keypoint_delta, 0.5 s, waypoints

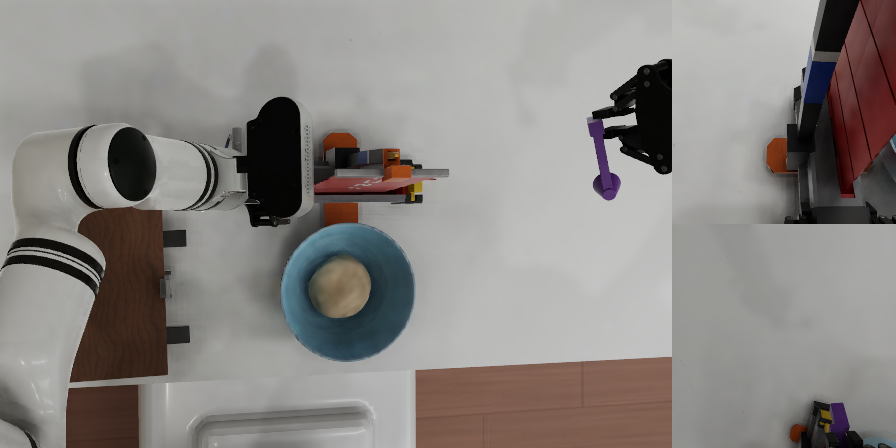R 379 585 84, -24 97 4, 28 11 -95, 11. L 126 810 37, 54 84 1, 1 0 -100, 44. Camera 854, 22 98 -1, 98 -22 0

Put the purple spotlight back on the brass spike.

R457490495454483479443479499 L500500500499500544500500457
